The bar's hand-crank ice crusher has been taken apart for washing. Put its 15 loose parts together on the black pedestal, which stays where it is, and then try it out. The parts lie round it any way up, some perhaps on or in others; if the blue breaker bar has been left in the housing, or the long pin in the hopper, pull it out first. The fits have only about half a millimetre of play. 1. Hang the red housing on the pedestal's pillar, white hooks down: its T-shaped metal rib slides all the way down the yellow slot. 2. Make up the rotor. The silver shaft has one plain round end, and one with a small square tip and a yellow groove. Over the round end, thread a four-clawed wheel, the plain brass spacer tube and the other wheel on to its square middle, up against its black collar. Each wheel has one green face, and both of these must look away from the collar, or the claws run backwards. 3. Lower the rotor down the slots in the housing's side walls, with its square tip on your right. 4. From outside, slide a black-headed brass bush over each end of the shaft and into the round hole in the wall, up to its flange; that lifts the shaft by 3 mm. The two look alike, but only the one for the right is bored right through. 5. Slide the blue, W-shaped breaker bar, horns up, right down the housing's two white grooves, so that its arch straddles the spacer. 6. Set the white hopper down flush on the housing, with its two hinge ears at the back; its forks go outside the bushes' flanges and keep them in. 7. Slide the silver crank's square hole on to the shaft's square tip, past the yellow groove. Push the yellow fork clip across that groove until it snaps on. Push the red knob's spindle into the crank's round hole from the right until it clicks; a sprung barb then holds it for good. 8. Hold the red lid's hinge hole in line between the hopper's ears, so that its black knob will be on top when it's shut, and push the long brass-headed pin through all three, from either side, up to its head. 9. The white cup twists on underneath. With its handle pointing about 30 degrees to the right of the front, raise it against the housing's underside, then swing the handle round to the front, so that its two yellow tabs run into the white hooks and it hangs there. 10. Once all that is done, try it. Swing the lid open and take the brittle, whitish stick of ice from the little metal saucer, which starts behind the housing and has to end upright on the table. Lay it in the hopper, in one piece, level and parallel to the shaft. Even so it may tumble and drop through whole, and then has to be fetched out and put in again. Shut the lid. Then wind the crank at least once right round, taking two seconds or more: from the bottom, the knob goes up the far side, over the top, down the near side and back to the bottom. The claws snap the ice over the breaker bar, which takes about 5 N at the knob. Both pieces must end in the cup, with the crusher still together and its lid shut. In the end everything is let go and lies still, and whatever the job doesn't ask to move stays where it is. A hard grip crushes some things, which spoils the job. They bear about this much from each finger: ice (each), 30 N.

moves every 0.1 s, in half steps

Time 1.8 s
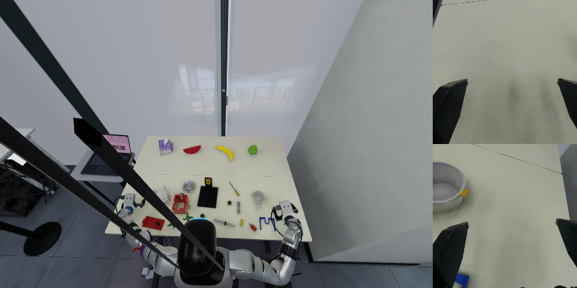C548 R585727340503551586596475512082e559708264 L376740357497557582599511496082e411704290

L519494475501506518500
L536486452502512536500
L582458446514522541500
L608432457528526539500
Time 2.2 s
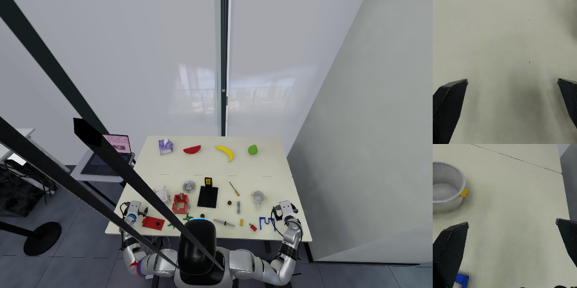C548 R585727340503551586596475512082e559708264 L383744345493559580594530486082e411711271

L620440449531524529500
L620442451533524521500
L620452455532520507500
L620462455532516499500
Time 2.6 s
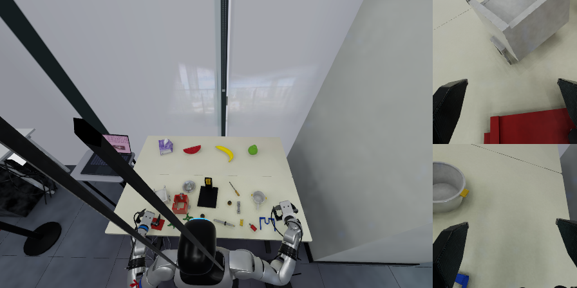C548 R585727340503551586596475512082e559708264 L406739335502546589590538478082e418716251

L624472460531510485500
L631484464529506477500
L629494478526496461500
L628502488524488449500
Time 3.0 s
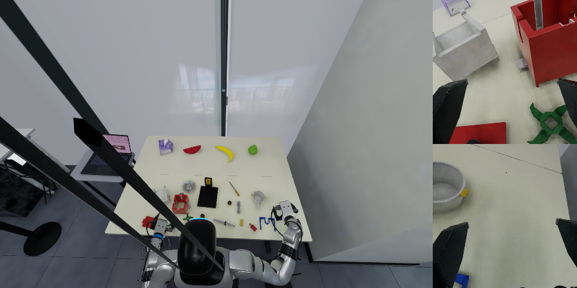C548 R585727340503551586596475512082e559708264 L429737330510529595596524483082e432720242

L596508504518480447500
L569512511512478451500
L534508508505484472500
L516508501501492488500
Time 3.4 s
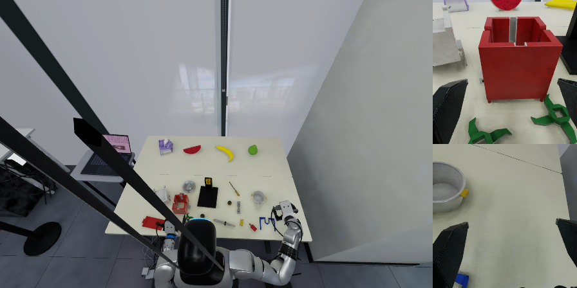C548 R585727340503551586596475512082e559708264 L441738332506520598600500494082e443724241

L504504498
L502504496
L500502496
L500502496
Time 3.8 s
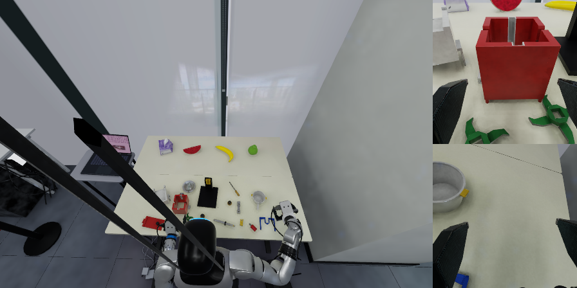C548 R585727340503551586596475512082e559708264 L441738332505519598600500495082e443724241

hold
hold
hold
hold
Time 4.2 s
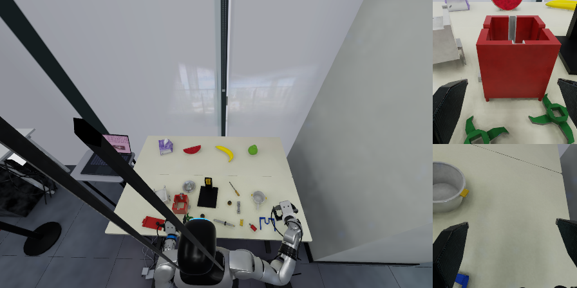C548 R585727340503551586596475512082e559708264 L441739332505519598600499495082e444724241

hold
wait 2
L504508504
L508514508
L509516522500498500500
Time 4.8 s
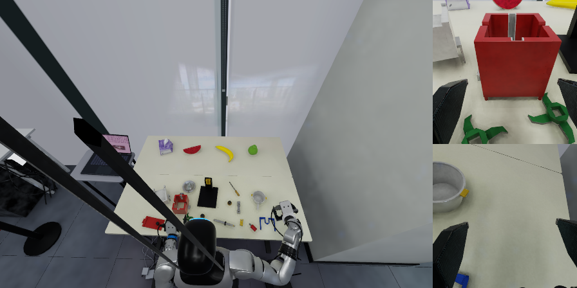C548 R585727340503551586596475512082e559708264 L442740332504519598600500496082e444725242

L506514534
L504512540
L502516540
L500516540
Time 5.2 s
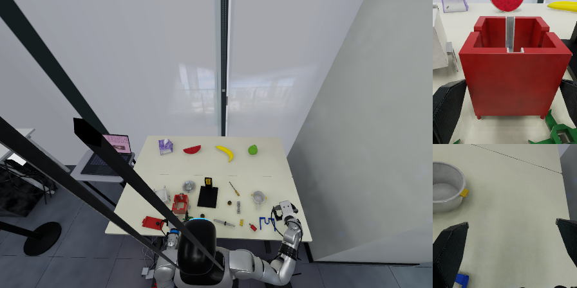C548 R585727340503551586596475512082e559708264 L443741339504518598600499496082e444728248

L500516540
L498514536
L497512532
L497510528
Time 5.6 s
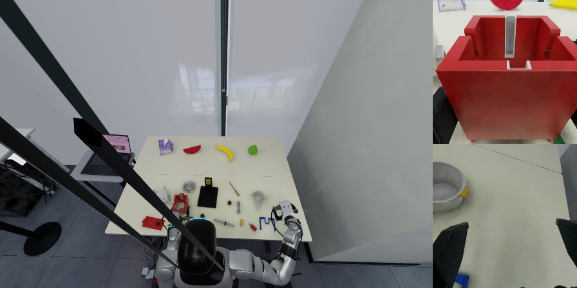C548 R585727340503551586596475512082e559708264 L444742346504519598600499496082e443731255

L497508526
L497506520
L497504514
L496502508
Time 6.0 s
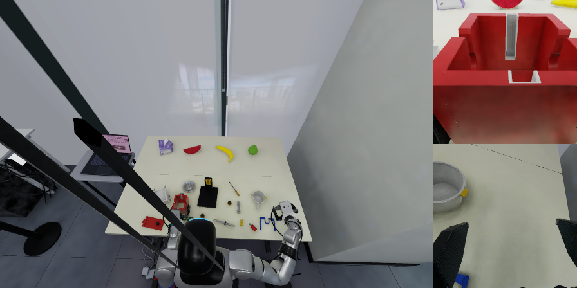C548 R585727340503551586596475512082e559708264 L444743348504520598600499496082e443732257

L496500506
L498498506502500502460
L498498506502500502460
L498498504500500500460
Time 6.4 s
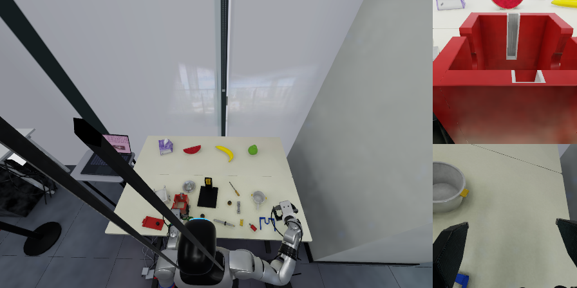C548 R585727340503551586596475512082e559708264 L443743349504520598600499496074e443732258

L498498502500500500460
L498498502500500500460
L500492500
L500486500
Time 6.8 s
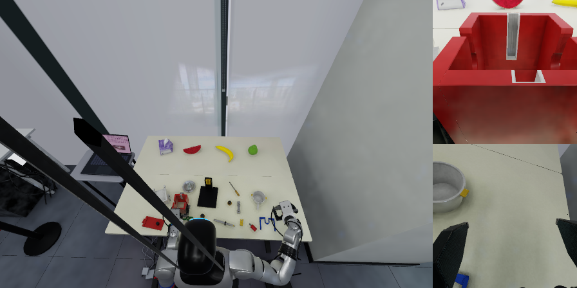C548 R585727340503551586596475512082e559708264 L443743349504520598600500496074e443732258

L500462500
L500440500
L502446502
L504468502506500498490
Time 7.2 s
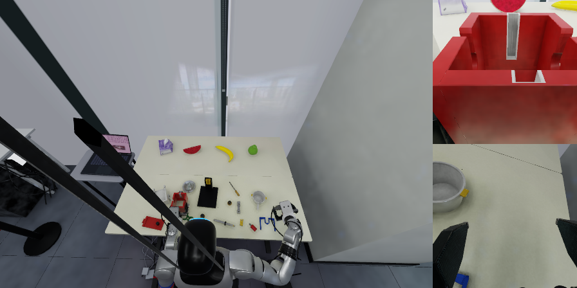C548 R585727340503551586596475512082e559708264 L443738349504522598600500496074e442732259

L504486502
L504486504
L504486502
L504486502
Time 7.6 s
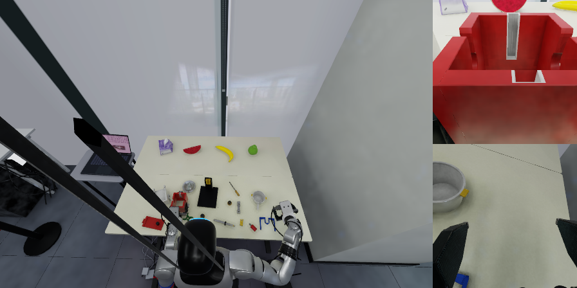C548 R585727340503551586596475512082e559708264 L443737349503521598600500497074e442732259

L504488502
L502492502
L502494502
L502496502
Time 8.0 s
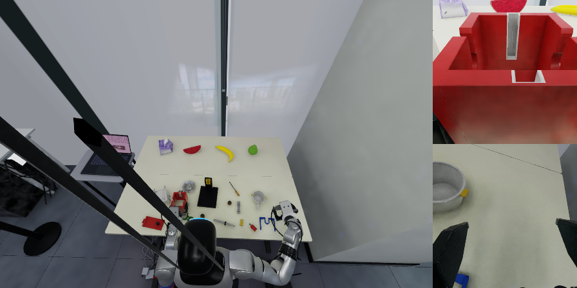C548 R585727340503551586596475512082e559708264 L443736349504520598600500496074e442732259

hold
hold
hold
R466490506502492504478 L510474490
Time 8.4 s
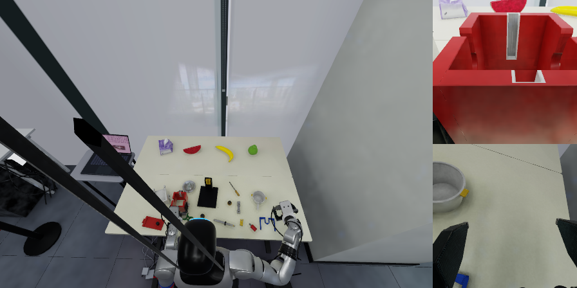C548 R585727340502551586596475512077e559708264 L443735349503520598600500497074e442732259

R432482511502484508478 L517446479
R393470519507468516489 L539420474498504500490
R373464522507458522500 L557416473496506500490
R361464522507452526500 L581426486496506500490
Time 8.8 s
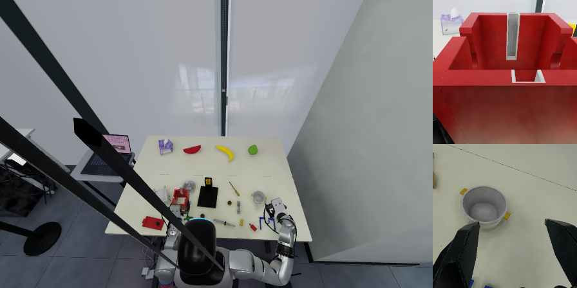C548 R568722343482548586594482530061e559709264 L449721347503517598600501497074e441732265

R357464520509452526500 L600442498492508500490e423478622
R357464518509452526500 L619464509490512496490
R355466519507450526500 L617484521490510494490
R357466518505450526500 L602510545490506502490
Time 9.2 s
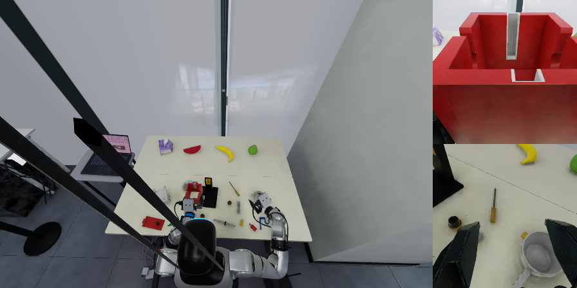C548 R543715348452537579584492554061e558710270 L470710350511517598599496489074e439730285

R357470514505450526500 L591528564488504509490
R372474512503458522500 L567534571490500508490
R386478509503466516500 L549534572494498506490
R430490503500480510500 L524526549
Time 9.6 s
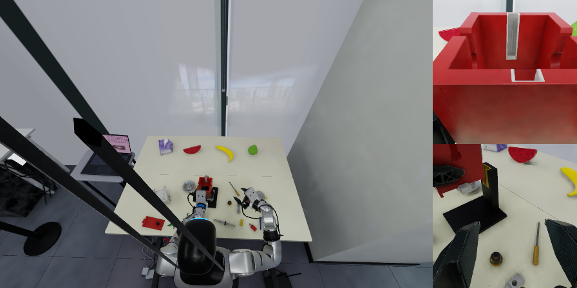C548 R522710351431528566569499572061e556712279 L482715361512521597599499488074e446727294

R466498500498492504500 L507514526
R490500498 L498502510
R492498498 L498498506
R494496500 L498498506
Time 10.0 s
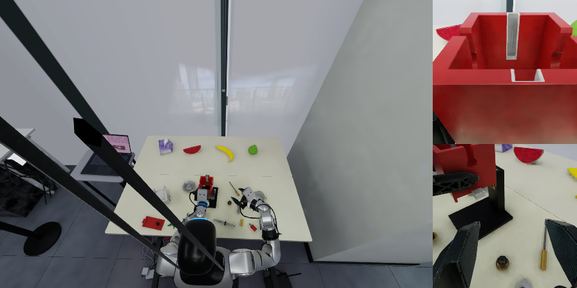C548 R520710351430528565568500573061e555712280 L483716362512522597599499488074e447727295

R494496500 L498498506
R494496500 L498498504
R496498500
hold
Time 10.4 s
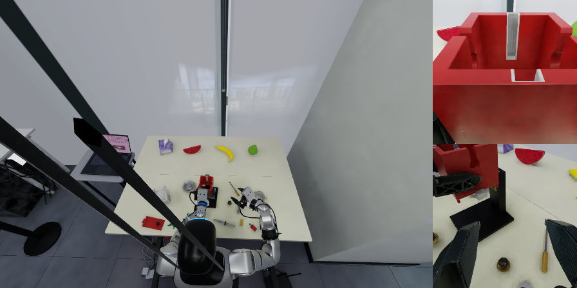C548 R519710351429528565568500574061e555712280 L483716363511522597599500488074e447727295

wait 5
L500506500
L500512502502500498490
L502512502
L502516500
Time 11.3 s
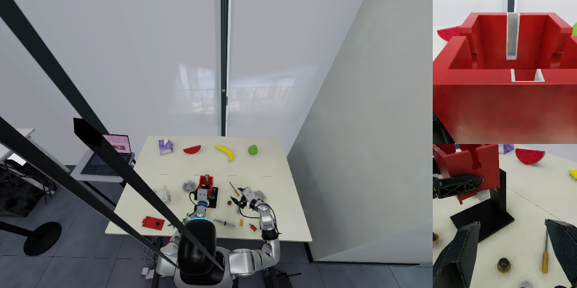C548 R519710351429528565567500574061e555712280 L483717363511521597599499489074e446727295

L502516498500500498490
L500518498
L500516498
L500516498
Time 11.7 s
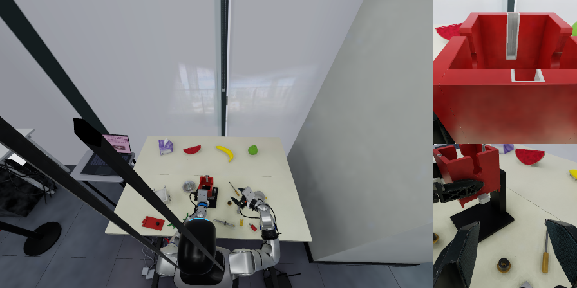C548 R519710351429528565567500574061e555712280 L483719363511520597599498489074e446728294

L502520498
L502520496
L500524496
L500530496
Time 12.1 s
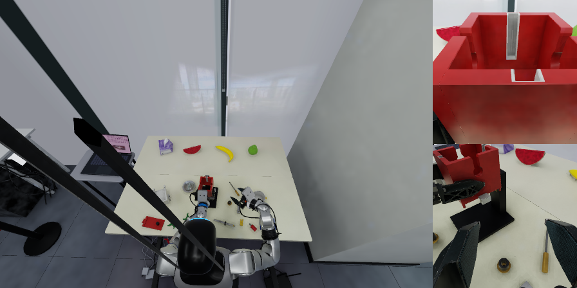C548 R519710351429528565567500574061e555712280 L483719364511517598599497489074e446728293

L500532496
L500536496494502504490
L500542494492502504490
L500500500500500500490
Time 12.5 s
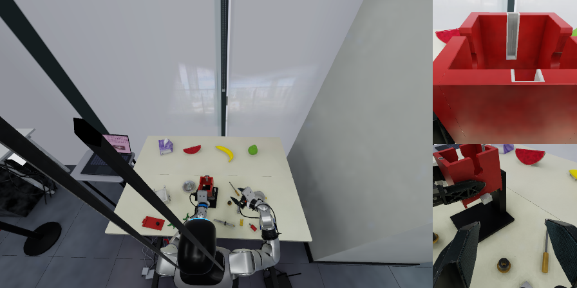C548 R519710351429528565567500574061e555712280 L483719364512515598599496489074e445728292

L500500500500500500490
hold
hold
L500504498
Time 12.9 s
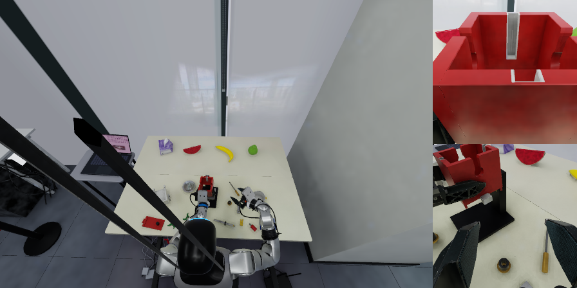C548 R519710351429528565567500574061e555712280 L483719364511515598599497489074e445728292

L498500496496500500490
L498498494492500502490
L500494492490500504490
L500492492490500504490
